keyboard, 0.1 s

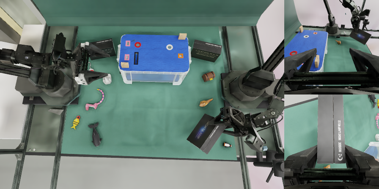R 289 739 92, -69 71 -15, -70 -58 42, 51. L -147 584 302, 100 7 0, 0 -8 -100, 74. Camera 873, -1 95 30, 100 1 0

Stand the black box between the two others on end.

R> a4 r3 s2 i3 q3 j1 x42
